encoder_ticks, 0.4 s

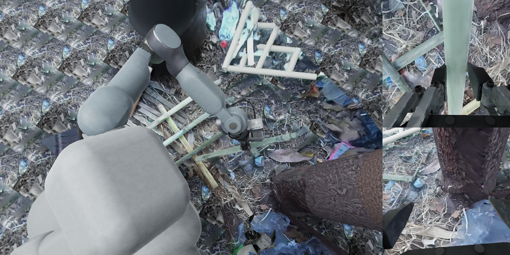R joints -121 50 41 115 32 -1 -7, 297 -312 221, 79 24 -56, 28 -96 -3, 101. L joints -1 -56 68 -101 -116 31 -44, 421 -23 211, 21 -31 -93, -48 -86 18, 28. Camera 108 -55 1352, 13 21 -97, 84 -54 0
669,2618,2519,3353,2416,2040,1968,101,2036,1410,2821,900,725,2397,1551,28

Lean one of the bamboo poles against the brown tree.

669,2618,2519,3353,2416,2040,1968,101,1954,1469,2874,866,918,2369,1770,0
